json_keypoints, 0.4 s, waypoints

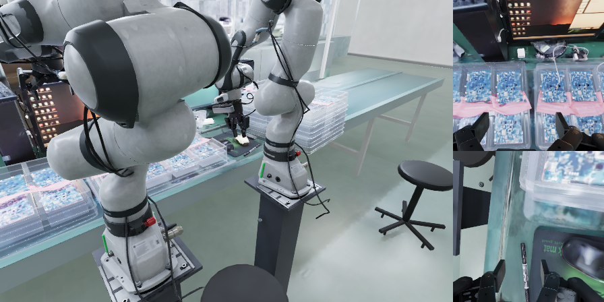R 284 -343 106, -28 -4 -96, 95 16 -28, 51. L 353 354 410, 50 0 -87, -1 -100 0, 89. Camera -581 424 647, 69 -54 -48, -62 -79 1
{"right": {"points": [317.1, -338.6, 221.8, 250.3, -348.9, 116.4, 317.6, -337.3, 96.6]}, "left": {"points": [293.0, 353.6, 514.5, 351.9, 299.2, 410.0, 353.1, 407.8, 410.6]}}

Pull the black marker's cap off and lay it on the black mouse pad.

{"right": {"points": [309.2, -343.2, 221.1, 246.9, -357.1, 113.6, 312.5, -340.4, 96.2]}, "left": {"points": [293.0, 353.6, 514.5, 351.9, 298.9, 410.1, 353.1, 408.1, 410.6]}}
